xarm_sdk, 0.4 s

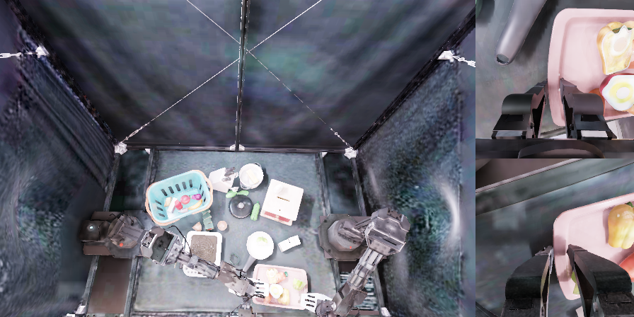R -244 -281 39, 7 24 -97, 20 95 25, 13. L -203 -72 32, -1 -24 -97, -8 -97 24, 13. Camera -217 32 1245, 44 -2 -90, 1 -100 3
right.set_servo_cartesian([-244.1, -280.9, 39.0, 165.4, 0.8, 167.7])
right.set_gripper_position(165)
left.set_servo_cartesian([-202.8, -71.7, 32.2, 166.1, -0.7, -4.8])
left.set_gripper_position(159)

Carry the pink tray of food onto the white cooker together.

right.set_servo_cartesian([-236.4, -246.6, 122.7, 165.3, -0.8, 167.3])
right.set_gripper_position(0)
left.set_servo_cartesian([-190.2, -38.8, 120.2, 165.4, -0.3, -4.9])
left.set_gripper_position(0)
